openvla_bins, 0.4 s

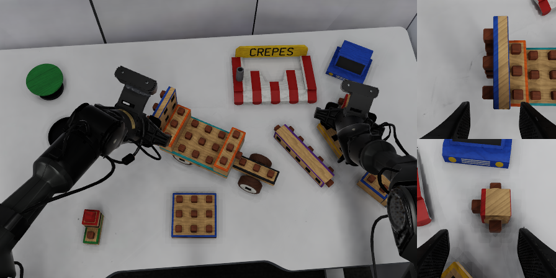R 310 -61 992, 19 -32 93, 95 29 -10, 57. L -121 -31 833, 17 -8 98, 91 39 -13, 40. Camera 940, 0 -40 -92

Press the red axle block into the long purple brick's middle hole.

129 127 130 127 129 130 148 128 128 128 128 128 128 105
